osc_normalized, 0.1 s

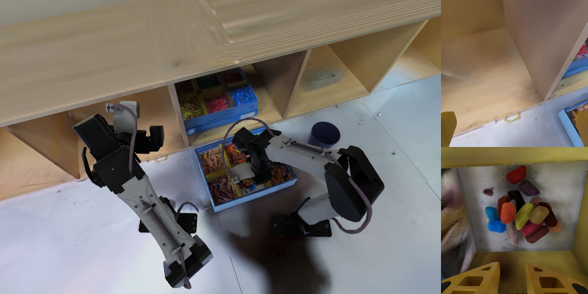R 159 -82 68, 1 -4 -100, 95 33 0, 19. L 192 279 319, 84 2 -55, 2 -100 -2, 94. Camera -177 30 872, 49 3 -87, 3 -100 -2

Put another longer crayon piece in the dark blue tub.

[0.000, 0.000, -0.036, 0.000, 0.000, 0.000, 0.62, 0.000, 0.000, 0.000, 0.000, 0.000, 0.000, -1.00]
